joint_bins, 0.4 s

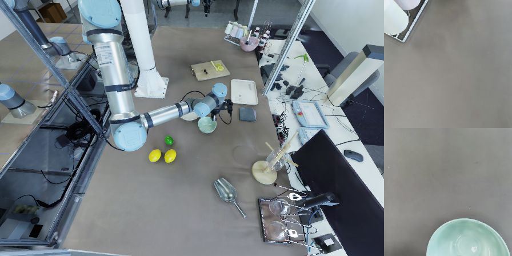R joints 58 -79 97 -69 135 45, 516 -421 135, -2 22 -98, 8 -97 -22, 0. L joints -95 -82 -105 -88 -138 13, 452 815 291, 11 -2 -99, -23 -97 0, 88. Camera 423 -1134 997, -4 58 -81, 100 7 1

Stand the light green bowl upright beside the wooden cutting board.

128 127 127 131 128 128 118 128 128 128 128 128 128 255
